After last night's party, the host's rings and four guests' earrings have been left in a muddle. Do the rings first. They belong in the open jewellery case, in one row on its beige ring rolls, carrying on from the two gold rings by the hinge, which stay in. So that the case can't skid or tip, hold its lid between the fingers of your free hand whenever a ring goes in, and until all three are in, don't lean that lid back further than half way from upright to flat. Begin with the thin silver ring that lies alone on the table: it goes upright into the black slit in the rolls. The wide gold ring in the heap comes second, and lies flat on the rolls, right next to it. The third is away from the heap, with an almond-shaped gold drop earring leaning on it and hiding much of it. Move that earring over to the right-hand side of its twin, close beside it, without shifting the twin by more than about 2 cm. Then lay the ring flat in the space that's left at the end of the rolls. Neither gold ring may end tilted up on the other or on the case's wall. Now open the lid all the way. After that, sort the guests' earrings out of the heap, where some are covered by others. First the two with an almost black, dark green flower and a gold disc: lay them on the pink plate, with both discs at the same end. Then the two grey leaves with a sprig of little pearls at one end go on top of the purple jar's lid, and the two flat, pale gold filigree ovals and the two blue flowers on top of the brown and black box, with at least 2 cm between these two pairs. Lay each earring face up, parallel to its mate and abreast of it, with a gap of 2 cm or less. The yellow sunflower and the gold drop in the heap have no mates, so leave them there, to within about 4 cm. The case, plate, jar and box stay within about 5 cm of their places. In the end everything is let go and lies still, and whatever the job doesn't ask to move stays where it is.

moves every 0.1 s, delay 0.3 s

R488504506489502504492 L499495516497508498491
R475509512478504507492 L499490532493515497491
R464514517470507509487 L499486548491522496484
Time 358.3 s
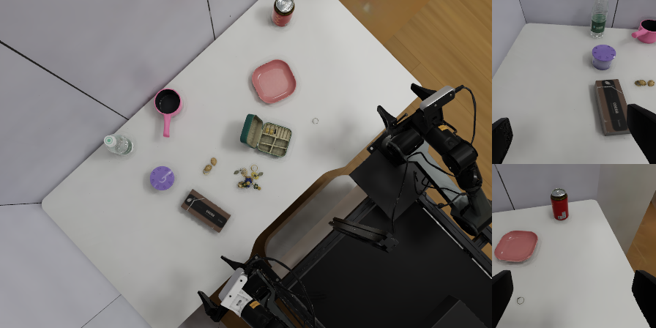C586 R601790312449547572583506555104 L479800193431555547555497583104

R459514518468509510491 L500483558492525496488
R458517516469511509487 L503487562492526495484
R458519515470513507491 L506490563493525495489
R457526511471516504487 L509495561493523496486
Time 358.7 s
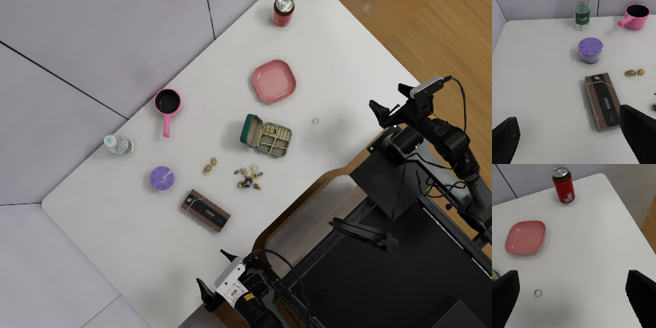C586 R592796316450563559585526545090 L479798204443563553570503572087

R456531510471518501491 L511498559494520496491
R459534508473520499488 L514503559494519496486
R462535504476519498492 L515506559494518497490
R464537498478518497488 L518509558494519497487
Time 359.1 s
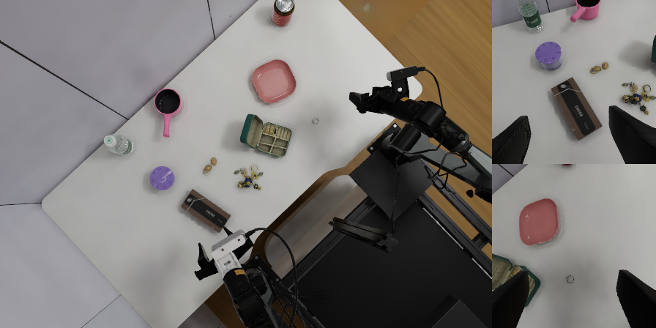C586 R579805318455580539589541519074 L482797223464572559587504549069

R467539496480518496492 L523512557494519497491
R470541493481519495489 L526516555494518497487
R473543491482519493493 L529519553495517497491
R476545488484519492489 L532523551495516497487
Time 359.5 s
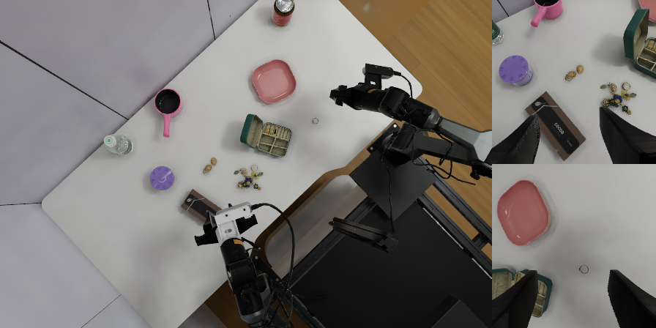C586 R567820317468592522592535485057 L487802242479580556596506527049

R479546486486519491492 L535526550495516497491
R484548484488520490490 L539529548494516497487
R487549482489520489493 L541533546494516497491
R491543484491518490492 L543536541494516497488
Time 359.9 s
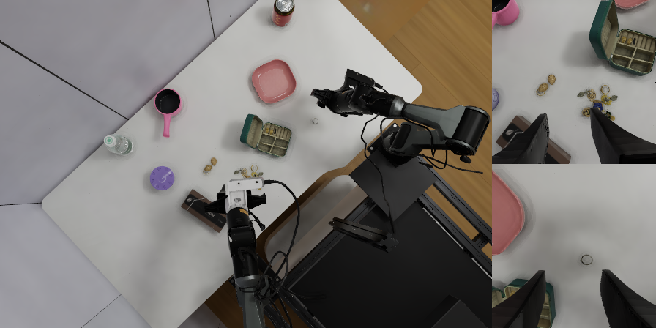C586 R561834313481598511591521463045 L496810255490585552599505510035

R494536486493515491495 L543538537495515497492
R496525490496510494500 L538533529496512498492
R497517493497507496500 L533528524497510498495
R497509497499504498500 L524518517498506498500
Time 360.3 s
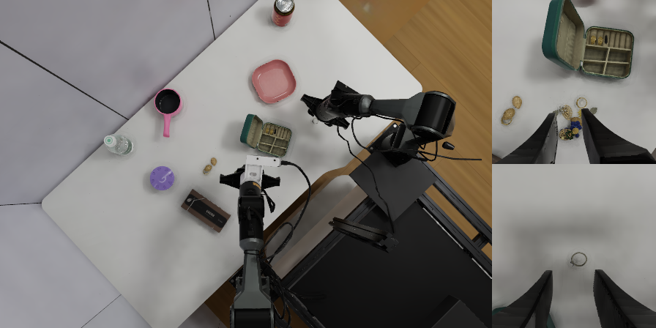C586 R559849308496600502583505444035 L508822268502590544600503491020

R497505499 L517511513500504499500
R497502500 L510505509
R498502500 L506502507
R498502500 L503500506
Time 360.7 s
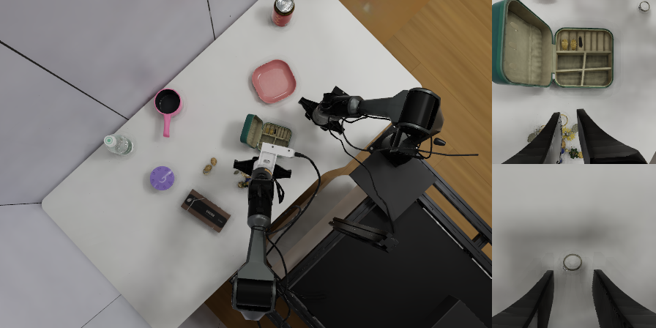C586 R559853306499600501579501439034 L516830273506592539598501482015

R498502500 L503499505
L503499505
L503499505
L502499504
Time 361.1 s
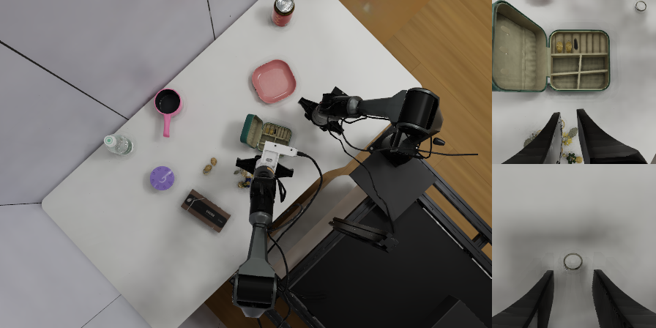C586 R559853306499600500579501439034 L517831273507592540598501481015

L501500502
hold
hold
hold
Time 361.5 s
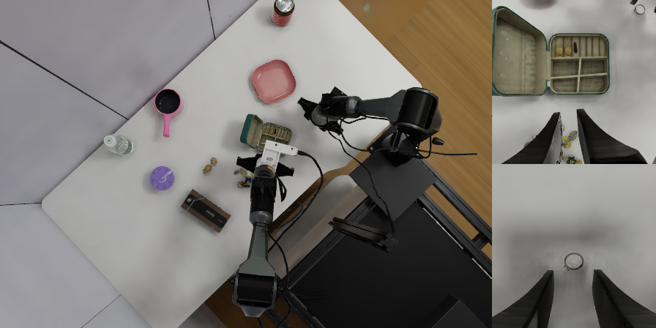C586 R558853306499600500579501439034 L518831274507591541598501481015

hold
R503507502
R505515503
R506518502
R508517501
R508513501
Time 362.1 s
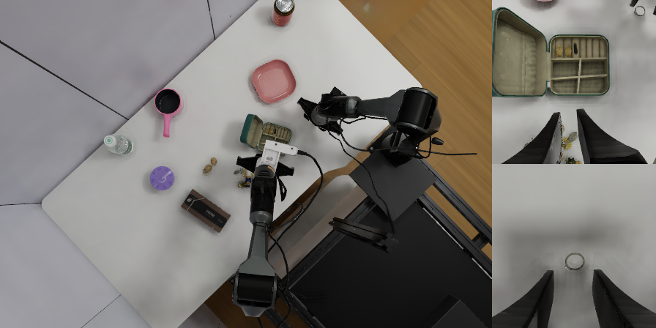C586 R558855306498600501579502439034 L518831274507591541598501481015

R507510501
R507507500
R508505500
R508503500
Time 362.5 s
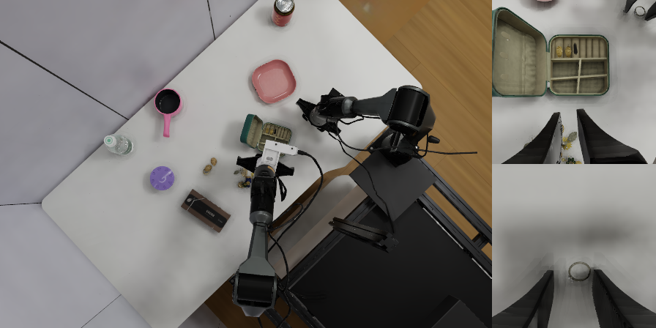C586 R557859306497600501579503439034 L518831274507591541598501481015

R508503500
R509503500
R508503500
R508503500
R507502500
R507502500
R505502500
R505502500
R505502500
R504502500
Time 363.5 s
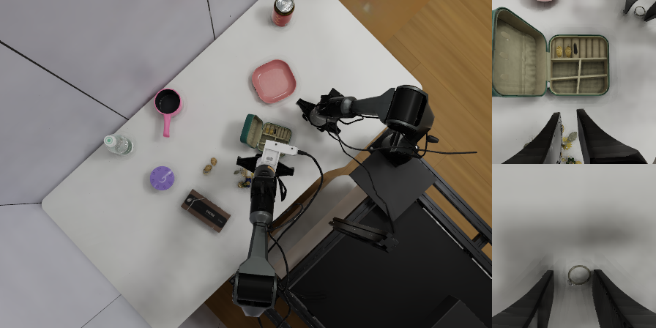C586 R558859306497600501579503439034 L518831274507591541598501481015

R504502500
R503502500
R503502499
R503502499
R503502500
R503502500
R503502499
R503502499
R503502499
R505500499
R507498499
R506500500
R504502500
R502502499
R502502499
R502502499
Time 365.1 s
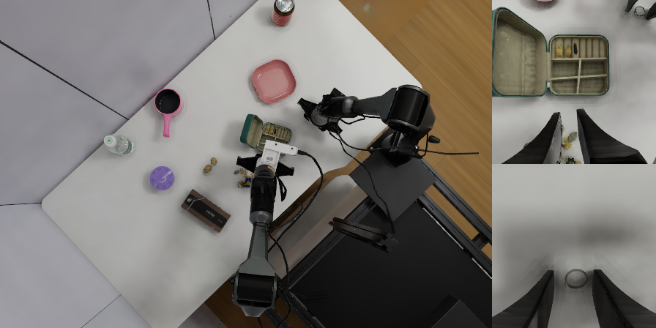C586 R559859307497600501579503439034 L518831274507591541598501481015

R502502499
R502502499
R503502499
R502502499
R502502499
R502502499
R502502499
R502502499
R502502499
R502502499
R503501499
R503501499
R503501499500500498480
R502501499500500498480
R500501500500500499490
R500501499
hold
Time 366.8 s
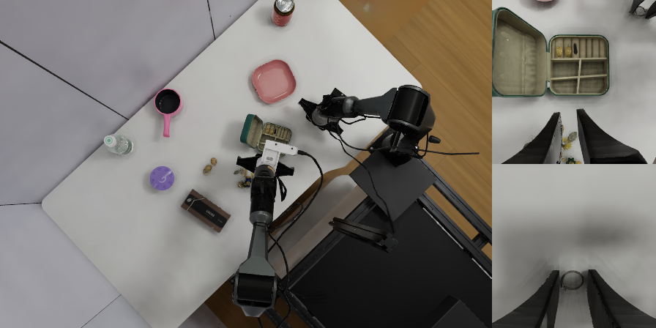C586 R560859306499600501579501438019 L518831274507591541598501481015

hold
R500501500500500500506
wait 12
R496496501500500501500 L508502507505510503500
R493492502501500503500 L516503513510520506500
R493487502501500504500 L522504518515528510500
R490481502502500505500 L525504519517531512500
R489472502501499505500 L525503519518531514500
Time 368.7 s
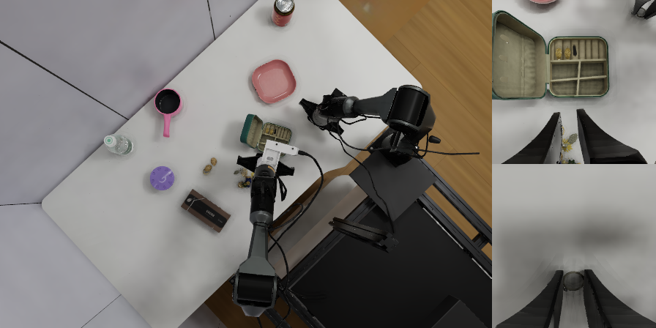C586 R560859306499600501579501438019 L520832277509589545595506470015

R490467500500498503500 L524502518519530515500
R484465498494487504500 L523500517520529517500
R477465496489476505500 L522499516520528518500
R470467493486469509500 L520498514520526520500
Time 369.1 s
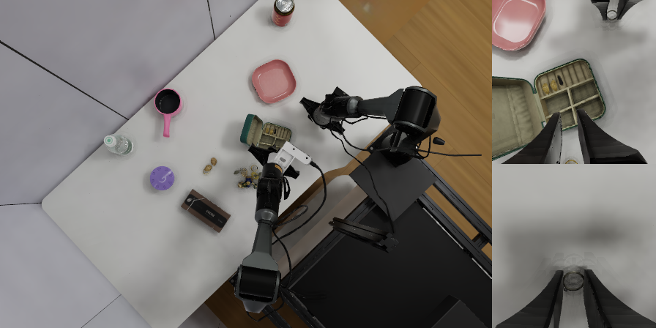C586 R560854307497600502580503440019 L527833282514582556580524445015

R467468491485466513500 L519497513521525520500
R464468490485466517500 L517496511521524522500
R463468490485466519500 L517495510521524524500
R463468491488468521500 L515493508521522525500
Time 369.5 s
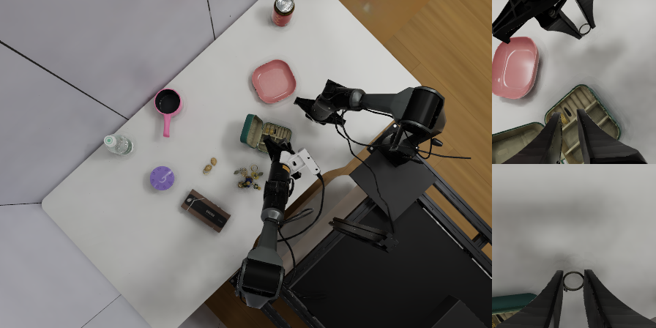C586 R553845306492599485595503470019 L534833287518570569550554433015

R464467492489470523500 L513493507520519523500
R470471494492477520500 L512492506520517523500
R475475496494483516500 L511491505519516523500
R482481497497491510500 L509492505519514524500
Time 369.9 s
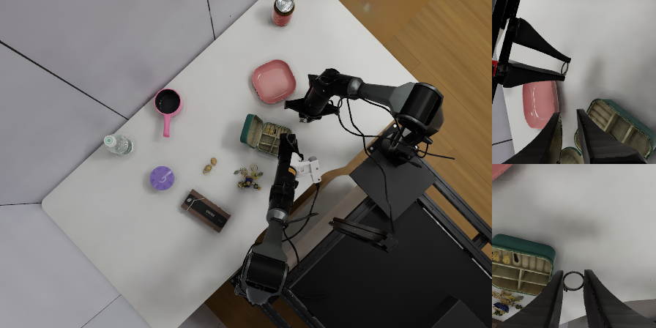C586 R545839304483594469598517499019 L539832290520560578520575437015

R487486498498496507500 L507493506519513525500
R489488498499499505500 L503496509514509519500
R490489499499500504500 L500499511509506512500
R490489499499500503500 L498502513505503506500
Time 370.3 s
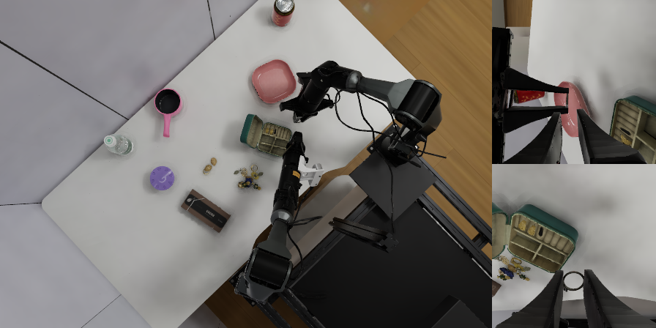C586 R541836303478590462595528512019 L542830292520548585488588454015

R491489499499500503500 L497502516503501502500
R492491498499500503500 L498498514
R495494498 L500496509
R497496499 L501495506
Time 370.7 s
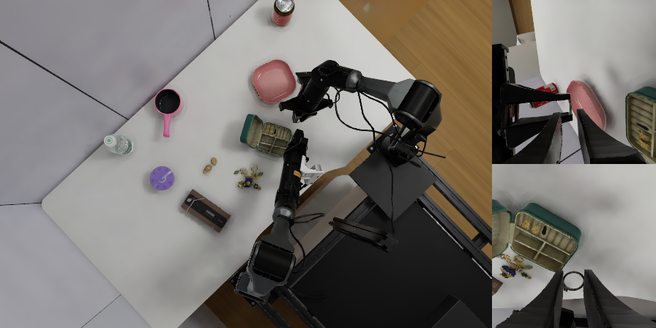C586 R540834303477589461595530512019 L541832295519545587477588460015

R498497500 L501496504
R499498500 L501495504
L501495504
L501496503
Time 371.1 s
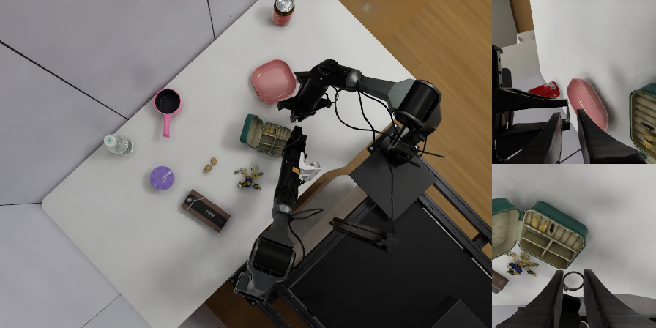C586 R539834303476589461594531511018 L541832296519545587477589460015

L501497502
hold
hold
hold
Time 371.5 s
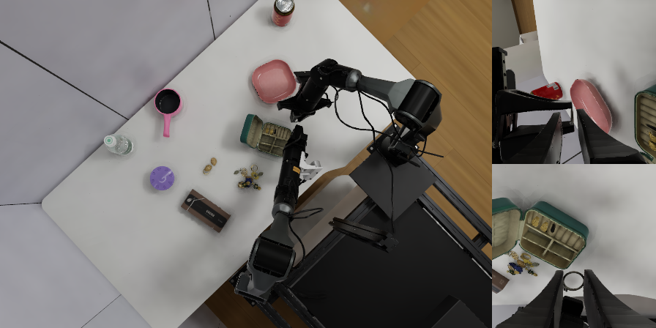C586 R539833303476589461594531511018 L541831297520543588477589461015

hold
L498502504
L496504508
L495505511
L496505511
L497504509
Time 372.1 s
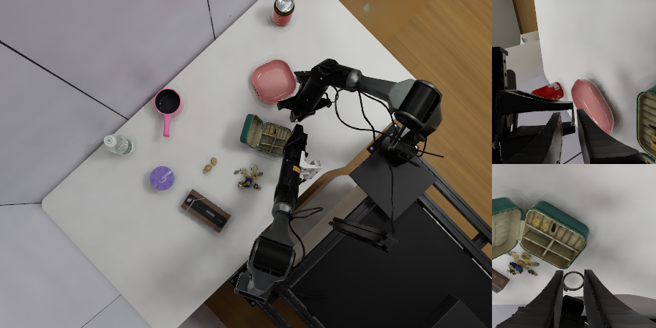C586 R539833303475589461594531512018 L541831298520543588477589461015

L498504508
L499503505
L499502502
L500502500
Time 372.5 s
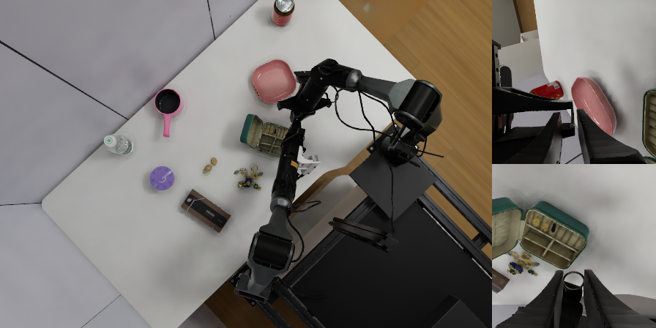C586 R539833303475589461594531512018 L540832302520543588477590462015

L500502500
L499502500
L499502500
L500502499
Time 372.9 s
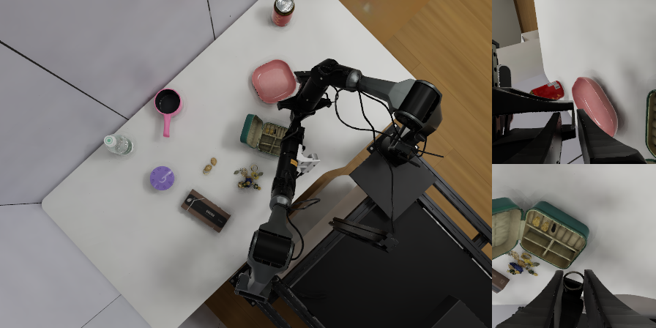C586 R539833303475589461594531512018 L540833302520543588477590462015

L499502499
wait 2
L500501499499500500495
L500501500499500500495
L500500500499500500495
L500499500500500500495
L501499500500500500495
hold
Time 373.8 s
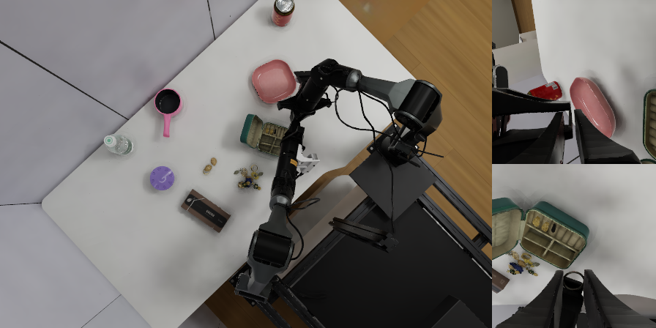C586 R539833303475589461594531512018 L539833302520544588477589461006

hold
hold
hold
hold
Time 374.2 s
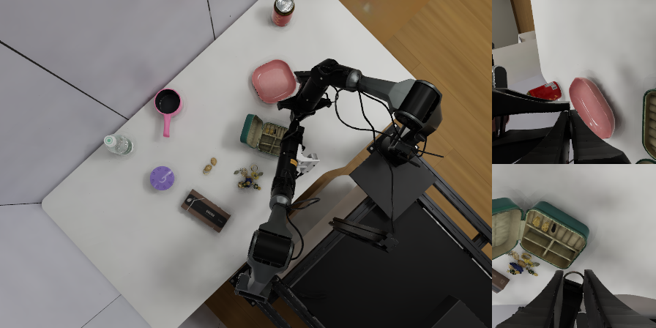C586 R539833303475589461594531512018 L539833302520544588477589461002

hold
hold
hold
R500500500500500500514
R500500500500500500514
R500500500500500500509
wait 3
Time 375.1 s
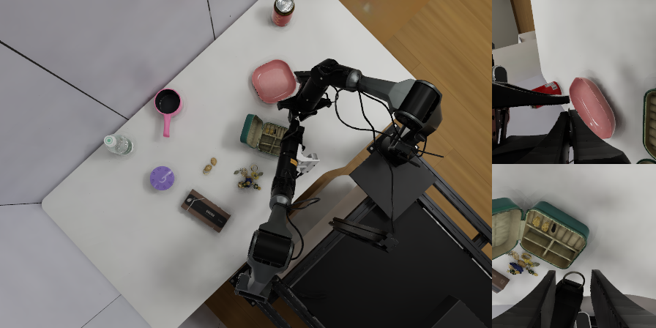C586 R539833303475589461594531512032 L539833302520544588476589461002

R497503508 L500499497
R495507517 L501498495
R486508515493508499506 L503499493499499498500
R479509510486516497506 L504501492497499495500
R472509502480523495510 L507505492491496487500
R469508499477527494507 L509509492484493478500
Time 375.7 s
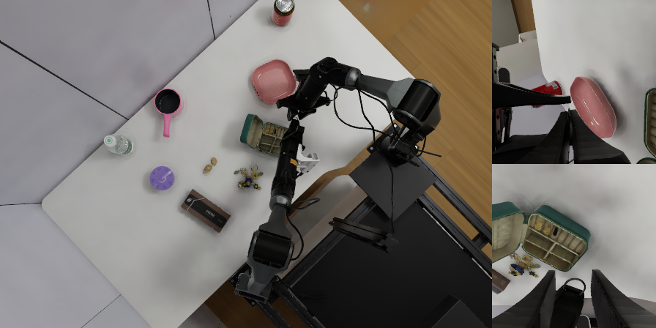C586 R536835307474588459594532508036 L539832302519544588477589461002

R467507500475528494510 L510510493482491475500
R467507502474528494507 L510508495482490476500
R466507504474528494510 L506506496484489479500
R467507505473527493507 L504505496484489480500
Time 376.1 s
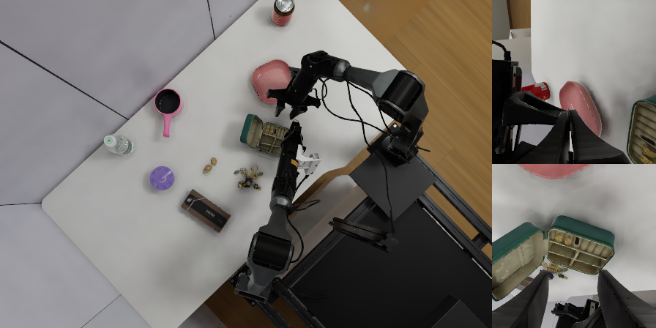C586 R528837306467580449594526479047 L541835300522551583497585448002

R467507507473527493510 L502505496484488482500
R468507509473526493507 L501505496484487482500
R471506505477519494506 L498504496485485484500
R475506499481512495500 L496504495485484484500
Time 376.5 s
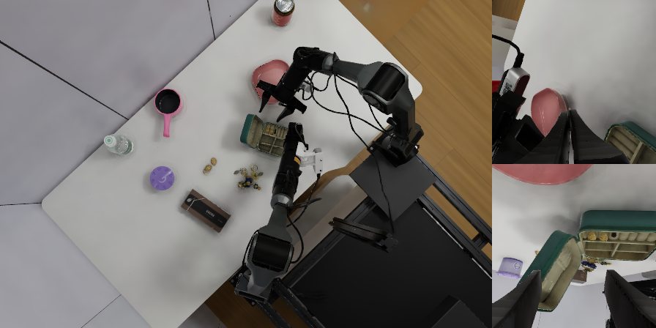C586 R516839308454565440582506443061 L543837298524562575526570434002

R480505491486502495500 L493503495485483486500
R483506485489496495500 L490501495485482485500
R488505484492494496491 L483500494484478486500
R493505486495495497491 L476499493483474485500
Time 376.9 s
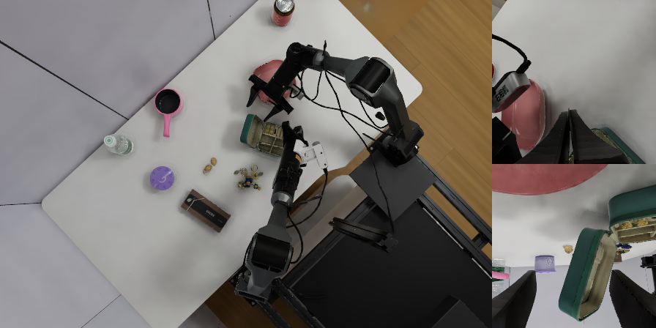C586 R508841309448557436574492433065 L542839297522569569546555430002

R498504492497496497475 L474500493483470484500
R500504495498498498479 L475501493483468485500
R502504497498499498489 L479503494485467488500
R502504498 L482504495486466490500
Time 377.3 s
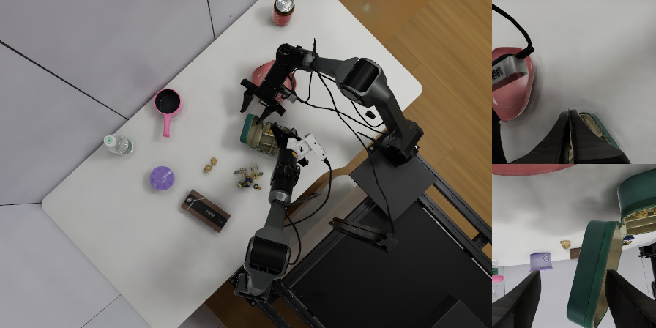C586 R505842305452554431577487437047 L536839295516578561572533439002

R502504498 L487504497490469493500
R502504498 L492506498492474495500
R501503498 L495512499494484497500
R501502499 L495516501496492499500
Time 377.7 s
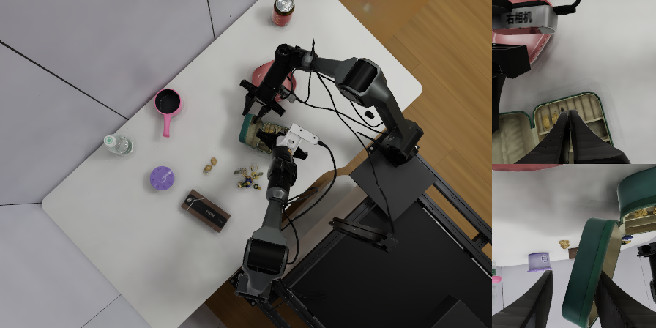C586 R505842304453554430577487438036 L529838294505585553593515467002

L496521503
L495525505
L497524506
L497521507
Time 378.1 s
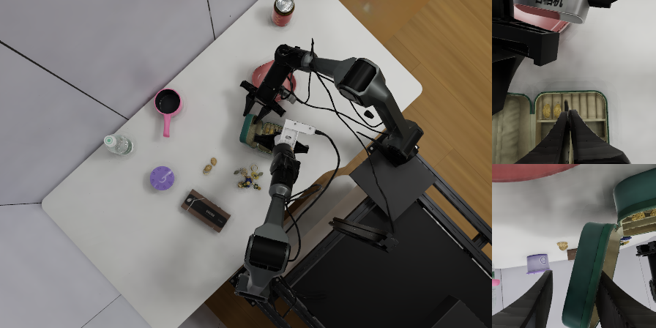C586 R505843304454554429577485438036 L528843293500588548597511480002

L499514504
L500508502
L501505501
L500505501
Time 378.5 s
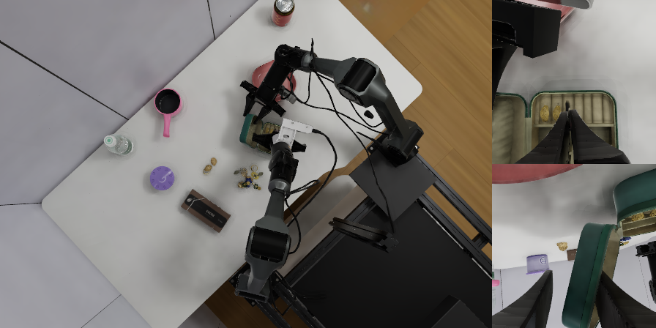C586 R505843304454554429577485438036 L527848295499588548597512481002

L500505500
L501505500
L501504500
L500504499
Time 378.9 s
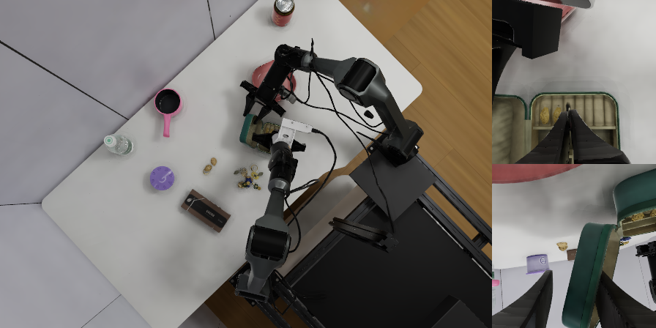C586 R505843304454554429577485438036 L527848295499587549597512480002

L500502499
hold
hold
hold
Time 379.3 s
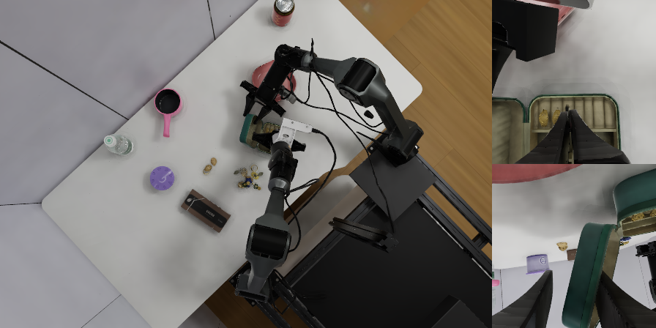C586 R505843304454554429577485438036 L527849295499587549597512480002

R500500500500500500495
R500500500500500500495
R500500500500500500495
R500500500500500500495
R500500501500500500495
R500500501500500500495
